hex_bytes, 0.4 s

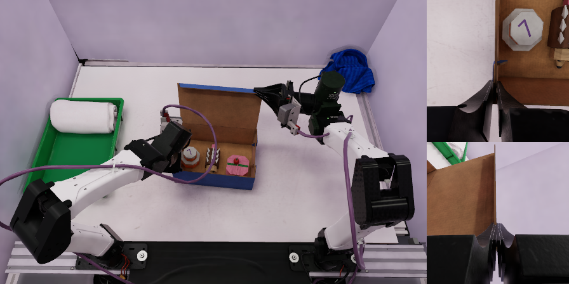R 121 668 568, -99 0 14, 5 -92 39, 3. L -127 844 437, 5 80 60, 100 1 -9, 5. Camera 943, 0 85 52, 100 0 0

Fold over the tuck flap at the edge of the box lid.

8B27767F980080D467FFF7E57F57FA8047DB82EFFF
